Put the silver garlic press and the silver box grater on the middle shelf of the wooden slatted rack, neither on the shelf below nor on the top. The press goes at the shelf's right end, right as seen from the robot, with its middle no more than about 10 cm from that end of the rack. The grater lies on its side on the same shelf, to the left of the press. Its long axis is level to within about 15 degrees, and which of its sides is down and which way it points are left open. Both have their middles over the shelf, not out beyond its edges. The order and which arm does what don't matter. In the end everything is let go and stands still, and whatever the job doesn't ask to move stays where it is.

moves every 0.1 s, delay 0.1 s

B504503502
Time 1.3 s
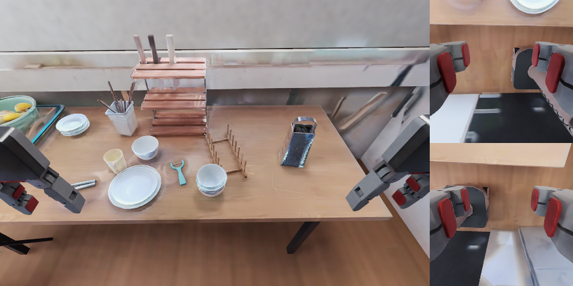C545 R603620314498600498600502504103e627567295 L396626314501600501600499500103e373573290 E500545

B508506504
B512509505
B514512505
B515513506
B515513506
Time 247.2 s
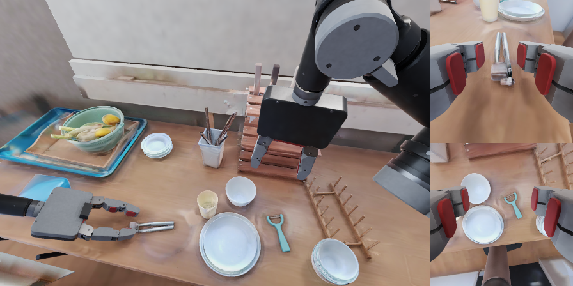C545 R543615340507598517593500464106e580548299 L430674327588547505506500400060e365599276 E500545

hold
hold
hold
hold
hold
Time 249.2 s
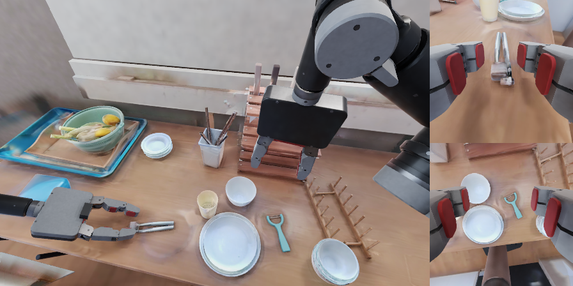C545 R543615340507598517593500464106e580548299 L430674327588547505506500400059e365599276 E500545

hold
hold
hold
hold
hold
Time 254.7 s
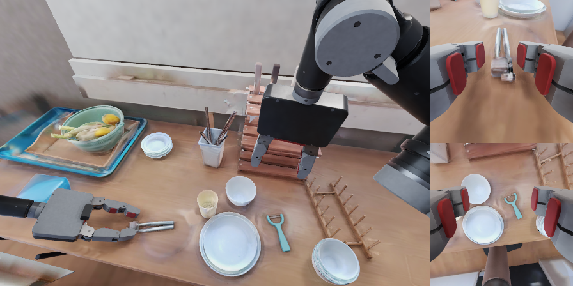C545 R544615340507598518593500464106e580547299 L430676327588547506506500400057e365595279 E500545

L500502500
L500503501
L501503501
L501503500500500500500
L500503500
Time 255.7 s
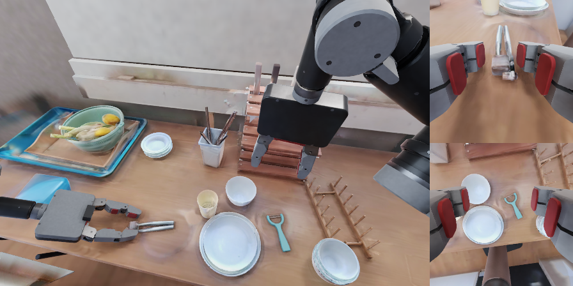C545 R543615340507598518593500464106e580547299 L430678327588548506507501400057e365595279 E500545

L500503500
L500503500
L500503500
L500504500
L499503500
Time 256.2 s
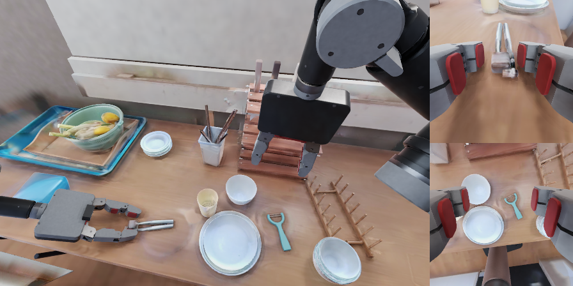C545 R546611341507598518594500465106e583543299 L433675327588547507508501400060e369593278 E500545

L500503500
L500503500
L500503500
L500503500
L500500500
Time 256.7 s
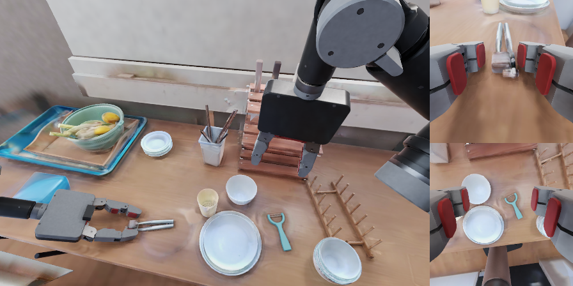C545 R546611341507598518594500465106e583543299 L434675327588547508508502400058e368593278 E500545

L500500500500500500500
L500500500
L500499500
hold
L500500500500500500490
L500499500500500500490
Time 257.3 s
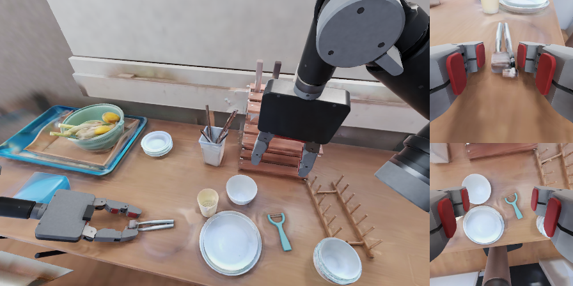C545 R546611341507598518593500464106e583543299 L434675327588547507508501400047e368593278 E500545

L500499500500500500495
hold
L500500500500500500505
hold
L500500500500500500505
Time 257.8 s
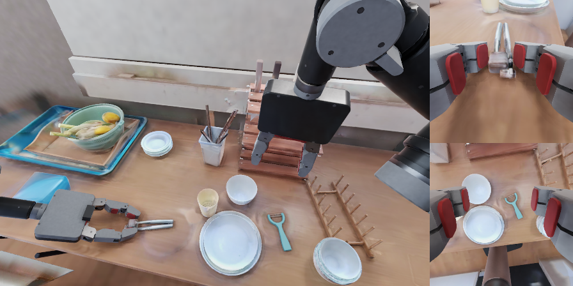C545 R546611341507598518593500464106e583543299 L433675327588547507508501400043e368593278 E500545

hold
hold
hold
hold
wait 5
L501501500500500500494
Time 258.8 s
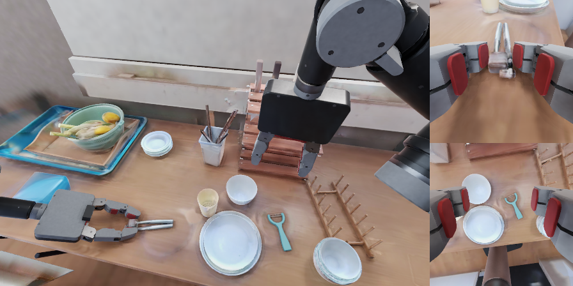C545 R546611341507598518593500464106e583543299 L433675327588547507508501400043e368593278 E500545

L500501500500500500494
hold
L501501500500500500494
L501501500500500500493
L500501501
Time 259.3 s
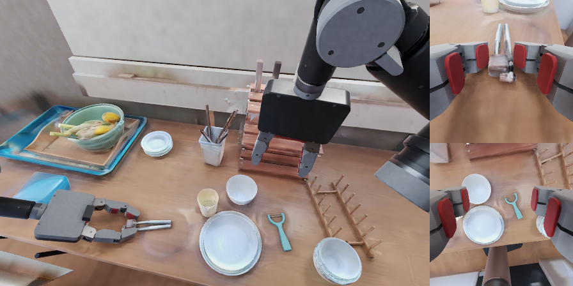C545 R546611341507598518593500464106e583543299 L433676327588547507508501400019e368593278 E500545

L500501500500500500506
L500501500
hold
hold
hold
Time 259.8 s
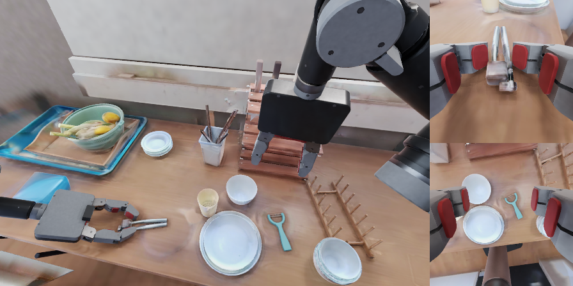C545 R546611341507598518593500464106e583543299 L433676327588547507508501400022e368593278 E500545

hold
hold
hold
hold
L500501500500500500506
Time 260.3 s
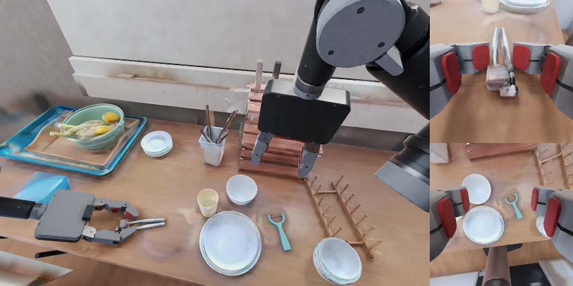C545 R546611341507598518593500464106e583543299 L433675327588547508508501400024e368593278 E500545

L500502500
L500502500
L500503500
L500503500
L500503500
